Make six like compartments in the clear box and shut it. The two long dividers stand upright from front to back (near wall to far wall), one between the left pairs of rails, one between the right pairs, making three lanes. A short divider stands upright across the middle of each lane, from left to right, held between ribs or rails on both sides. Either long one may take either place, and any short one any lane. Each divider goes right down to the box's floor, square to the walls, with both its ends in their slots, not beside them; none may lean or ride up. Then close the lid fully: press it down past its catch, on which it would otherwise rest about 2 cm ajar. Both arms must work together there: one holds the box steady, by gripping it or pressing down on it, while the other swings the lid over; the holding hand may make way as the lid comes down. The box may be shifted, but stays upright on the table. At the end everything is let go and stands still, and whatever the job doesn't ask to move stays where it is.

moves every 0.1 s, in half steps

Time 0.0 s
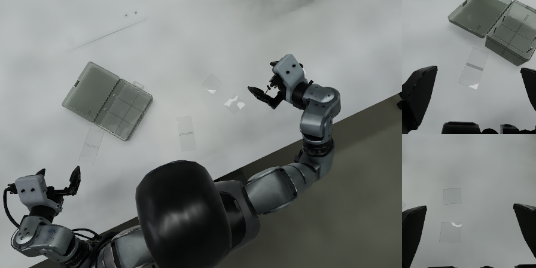C583 R540664307438558553568507573082e573660251 L415669247497560580600494508082e440667191

Re519480487
Re535460472
R496494498e543444465
R491488500504498506500e537440467
R489486504503498508500e534436469
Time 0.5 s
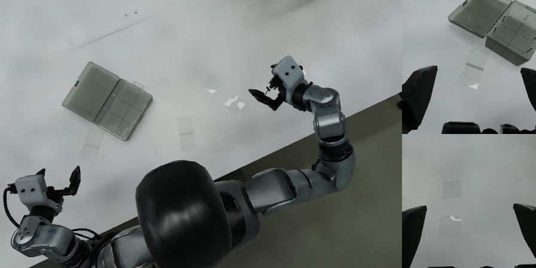C583 R540666306439561551568507573082e579651245 L415669247497560580600494508082e440667191

R491484505505498509500e528430473
R497486507505500504500
R498490508505504503500
R502492510504504502500
R505500503
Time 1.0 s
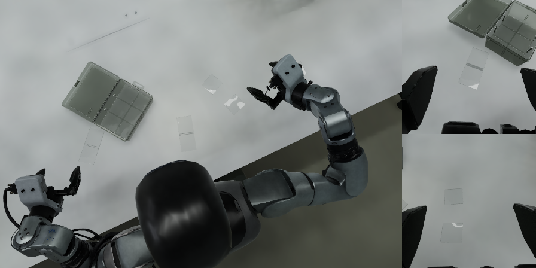C583 R539664306437558552567507574082e582645243 L415669247497560580600494508082e440667191

R504502502
hold
hold
hold
hold
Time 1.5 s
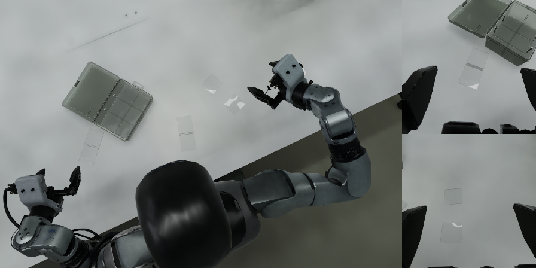C583 R539664307437558552567507574082e582643242 L415669247497560580600494508082e440667191

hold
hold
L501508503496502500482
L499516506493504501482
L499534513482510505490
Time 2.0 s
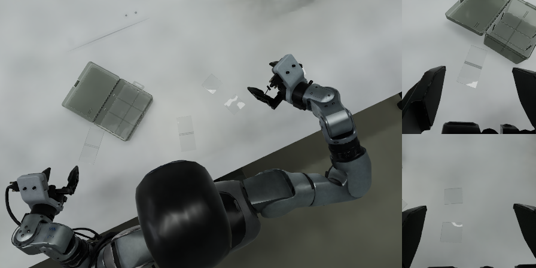C583 R539664307437558552567507574082e582643242 L416672247499563578600493506065e439666191

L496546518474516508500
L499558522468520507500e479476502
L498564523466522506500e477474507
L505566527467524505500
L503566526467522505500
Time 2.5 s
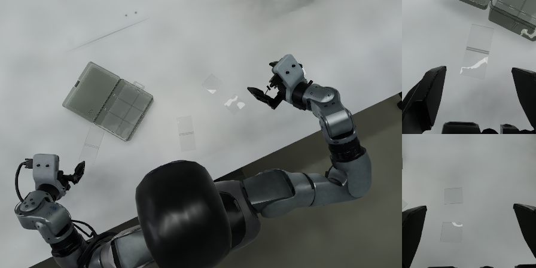C583 R539664307437558552567507574082e582643242 L415684252505580560600499493064e435662193

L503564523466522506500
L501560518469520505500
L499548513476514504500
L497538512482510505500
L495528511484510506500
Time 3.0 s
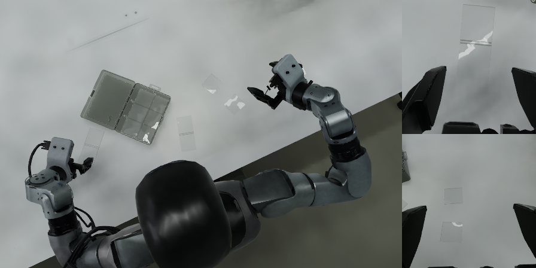C583 R539664307437558552567507574082e582643242 L416696256510590543598498480064e432660199

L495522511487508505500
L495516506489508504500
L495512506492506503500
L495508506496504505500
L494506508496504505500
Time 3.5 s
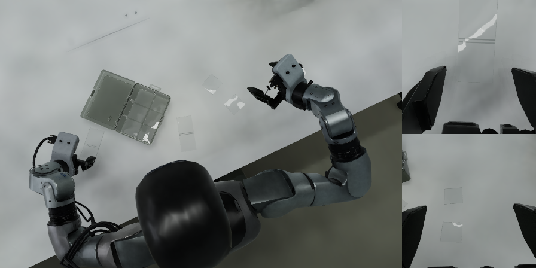C583 R539664307437558552567507574082e582643242 L416700256511593534597498476064e430659203

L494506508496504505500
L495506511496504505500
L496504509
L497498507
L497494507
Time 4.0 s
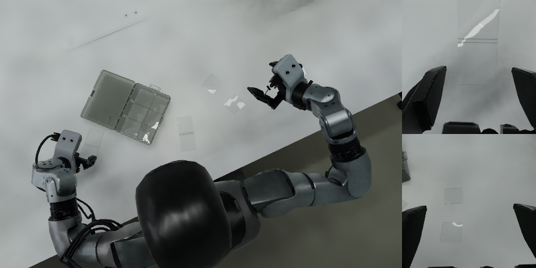C583 R539664307437558552567507574082e582643242 L416703257510595531597498474064e430659205

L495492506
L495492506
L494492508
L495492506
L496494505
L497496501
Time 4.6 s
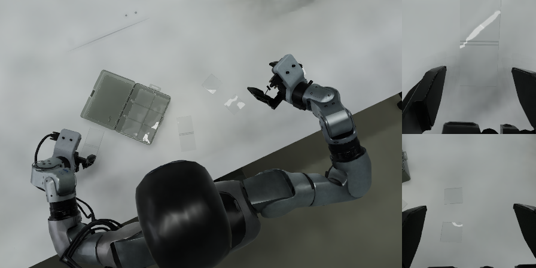C583 R539664307437558552567507574082e582643242 L415702258510594532597499474064e430659205

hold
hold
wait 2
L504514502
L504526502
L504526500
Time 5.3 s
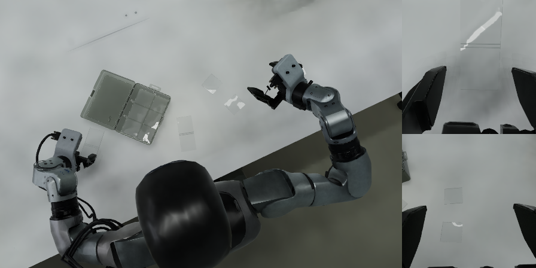C583 R539664307437558552567507574082e582643242 L415704258509594533597500474064e431660205

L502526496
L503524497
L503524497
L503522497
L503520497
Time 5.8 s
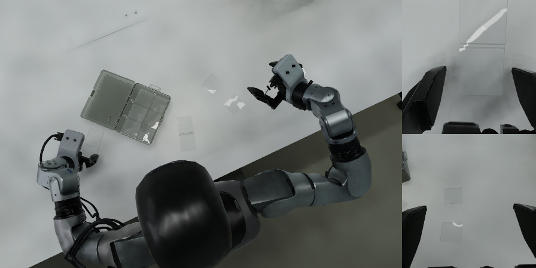C583 R539664307437558552567507574082e582643242 L415707258509594533597500474064e432662205

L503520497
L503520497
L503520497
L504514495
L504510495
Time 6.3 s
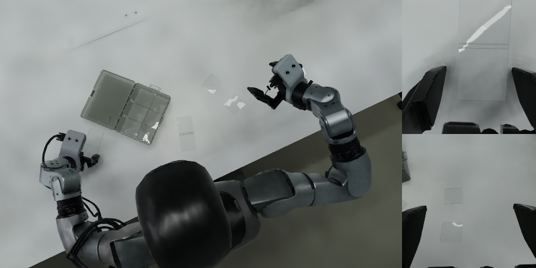C583 R539664307437558552567507574082e582643242 L415710258509594533597500474064e433663205

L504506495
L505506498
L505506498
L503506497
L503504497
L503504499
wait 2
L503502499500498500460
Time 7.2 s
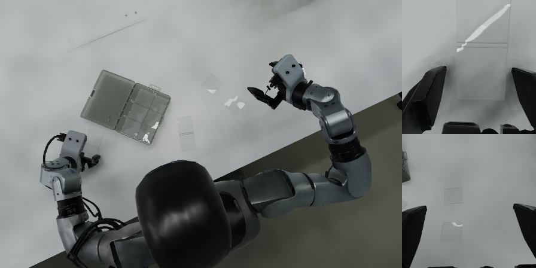C583 R539664307437558552567507574082e582643242 L416710258509594532597499474057e433663205

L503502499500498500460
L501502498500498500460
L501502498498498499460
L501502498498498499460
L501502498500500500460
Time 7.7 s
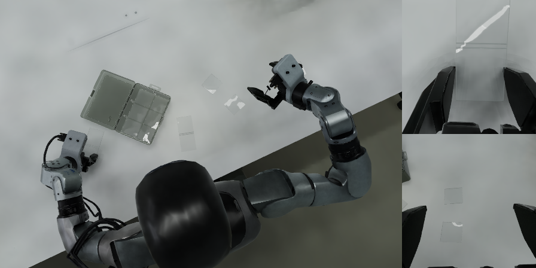C583 R539664307437558552567507574082e582643242 L416710258509594532597499475046e433663205

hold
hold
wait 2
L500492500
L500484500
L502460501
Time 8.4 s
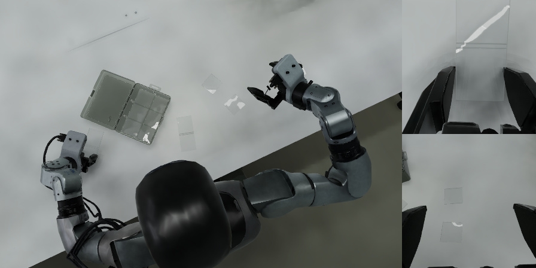C583 R539664307437558552567507574082e582643242 L416709258508594532597500475046e432663205

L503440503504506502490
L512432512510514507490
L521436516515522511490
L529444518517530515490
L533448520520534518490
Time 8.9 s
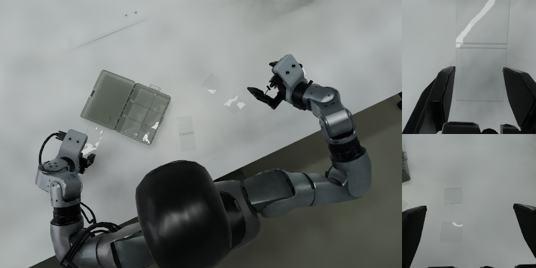C583 R539664307437558552567507574082e582643242 L419698259506593536593508463046e431659202

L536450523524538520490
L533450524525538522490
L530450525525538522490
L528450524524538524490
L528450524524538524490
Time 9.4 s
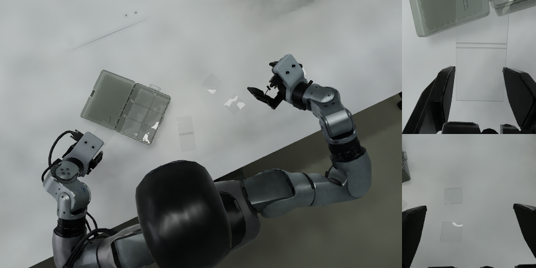C583 R539664307437558552567507574082e582643242 L427690262506587549577527442046e431658197

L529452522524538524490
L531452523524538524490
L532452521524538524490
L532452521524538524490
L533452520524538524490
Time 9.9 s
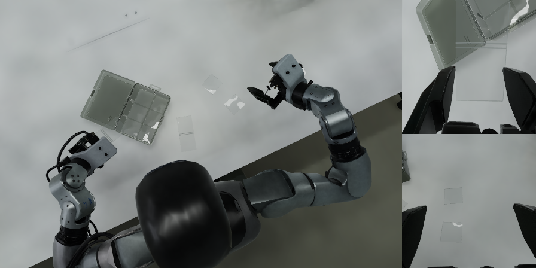C583 R539664307437558552567507574082e582643243 L435682266508579560554548430046e432657194

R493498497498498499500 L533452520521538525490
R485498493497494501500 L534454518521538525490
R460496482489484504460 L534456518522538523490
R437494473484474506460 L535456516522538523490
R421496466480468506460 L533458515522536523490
